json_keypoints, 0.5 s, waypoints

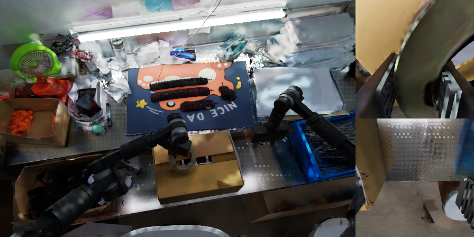R 473 -395 255, -13 -2 -99, 13 -99 0, 73. L 449 9 235, -10 5 -99, -46 -89 0, 25. Camera 53 -19 1314, 47 0 -88, -2 -100 -2
{"right": {"points": [488.9, -393.2, 374.1, 466.9, -348.8, 255.2, 478.7, -441.4, 255.1]}, "left": {"points": [460.9, 3.2, 354.6, 438.9, -10.5, 235.3, 459.2, 29.1, 235.3]}}

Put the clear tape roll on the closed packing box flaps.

{"right": {"points": [489.5, -393.7, 373.9, 467.6, -349.6, 255.1, 479.0, -441.2, 254.9]}, "left": {"points": [460.2, 2.0, 344.4, 443.8, -1.1, 225.1, 453.0, 16.7, 225.1]}}
